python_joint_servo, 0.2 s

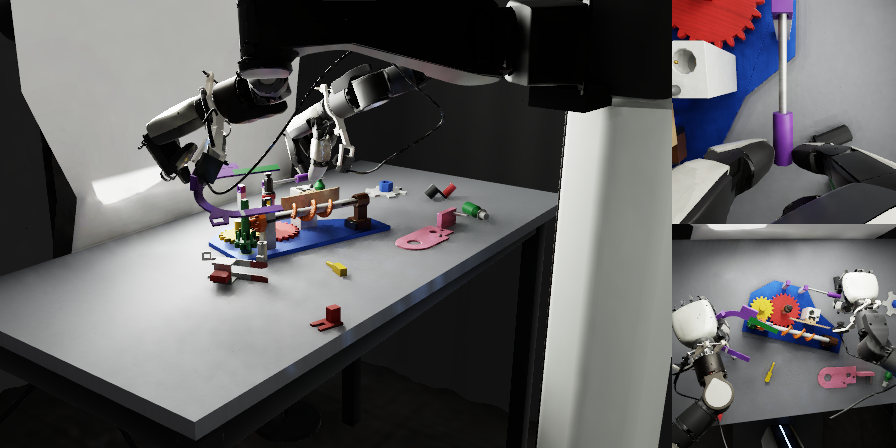R joints -15 -86 84 107 46 -154, 565 -84 90, 3 17 -99, 98 -20 0, 12, tips -13 -91 78, -13 -52 82, -23 -74 14, -41 -74 7, -58 -73 -5. L joints 19 -48 50 76 60 -47, 482 270 164, 30 -39 -87, 82 57 3, 10, tips 14 -89 75, 14 -53 75, 18 -72 14, 35 -73 4, 53 -71 -3. Camera -527 1046 492, 64 -71 -31, -74 -67 0
right.servo_j([-0.269, -1.500, 1.462, 1.862, 0.801, -2.687])
right.gripper.move(0.012)
right.move_thumb(-0.013, -0.091, 0.078)
right.move_index(-0.013, -0.052, 0.082)
right.move_middle(-0.023, -0.074, 0.014)
right.move_ring(-0.041, -0.074, 0.007)
right.move_little(-0.058, -0.073, -0.005)
left.servo_j([0.329, -0.840, 0.868, 1.329, 1.056, -0.823])
left.gripper.move(0.010)
left.move_thumb(0.014, -0.089, 0.075)
left.move_index(0.014, -0.053, 0.075)
left.move_middle(0.018, -0.072, 0.014)
left.move_ring(0.035, -0.073, 0.004)
left.move_little(0.053, -0.071, -0.003)

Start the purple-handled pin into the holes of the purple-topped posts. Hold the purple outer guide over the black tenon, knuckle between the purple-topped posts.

right.gripper.move(0.000)
left.servo_j([0.267, -0.942, 0.917, 1.276, 1.123, -0.766])
left.gripper.move(0.000)
left.move_thumb(0.014, -0.089, 0.076)
